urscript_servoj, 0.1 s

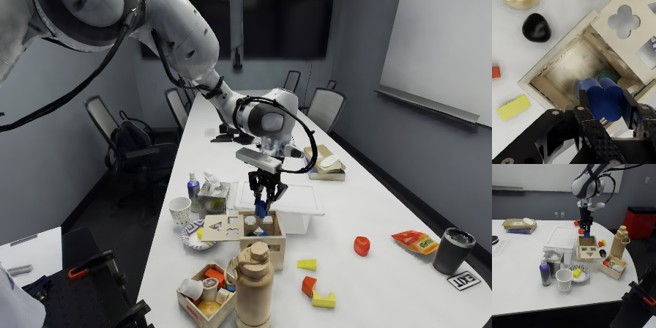R joints 0 42 -7 -94 4 122 -14, 617 -77 209, -24 -1 -97, -7 100 1, 36. Camera 156 -482 666, 62 64 -46, 72 -69 0
servoj([-0.0037, 0.7295, -0.1274, -1.6407, 0.0639, 2.1363, -0.2388])
rq_move(150)

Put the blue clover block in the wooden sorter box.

servoj([-0.0044, 0.7488, -0.1289, -1.6191, 0.0590, 2.1311, -0.2428])
rq_move(254)
